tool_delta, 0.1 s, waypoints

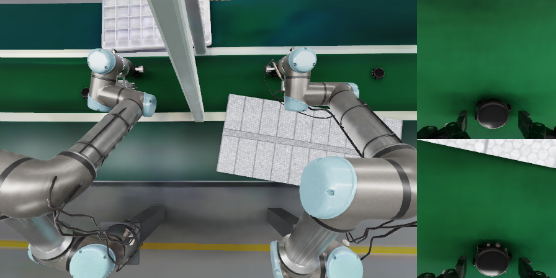R 267 978 416, 0 96 29, -100 1 0, 70. L -352 975 421, 0 95 30, -100 0 0, 70. Camera 993, -3 99 13, 100 3 0

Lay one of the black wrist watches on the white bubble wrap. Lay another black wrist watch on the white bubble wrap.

R502500504500500500499 L503500504500499500499
